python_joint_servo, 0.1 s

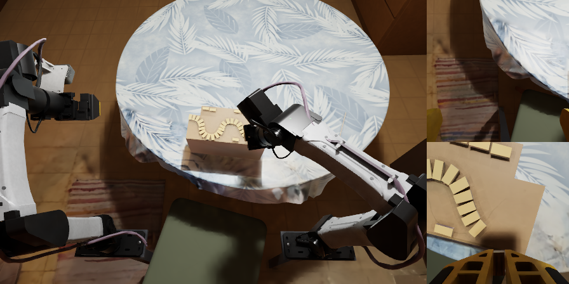R joints 42 80 73 -59 16 30, 268 -129 190, 46 6 -88, 15 -99 1, 8. L joints 13 77 98 -83 8 10, 279 354 305, 48 -2 -88, 1 -100 3, 94. Camera -112 -23 841, 48 3 -87, 2 -100 -2
right.servo_j([0.726, 1.404, 1.271, -1.029, 0.271, 0.520])
right.gripper.move(0.008)
left.servo_j([0.227, 1.350, 1.711, -1.453, 0.134, 0.183])
left.gripper.move(0.094)

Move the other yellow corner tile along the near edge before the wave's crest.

right.servo_j([0.726, 1.432, 1.333, -1.026, 0.197, 0.277])
right.gripper.move(0.004)
